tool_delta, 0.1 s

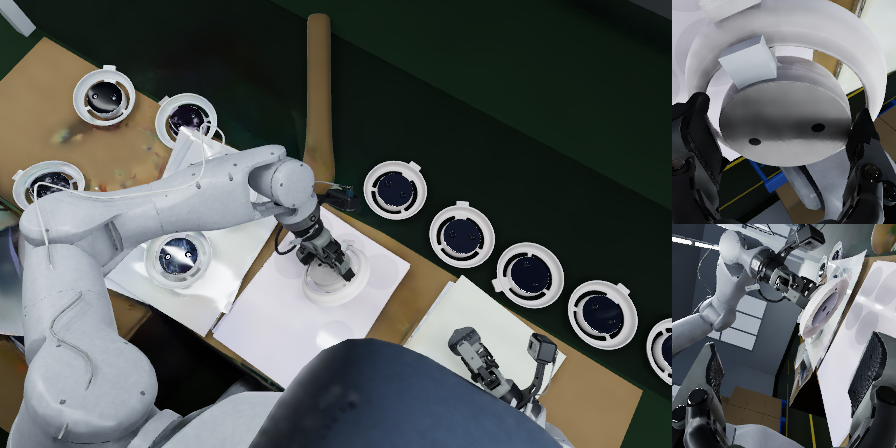R 218 870 68, -60 -13 79, 18 94 29, 96. L -8 932 209, 35 84 -42, 69 -53 -49, 90. Camera 1064, 0 95 31, 100 0 0

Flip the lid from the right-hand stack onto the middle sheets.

R500500500500500500501 L502489510510501504460
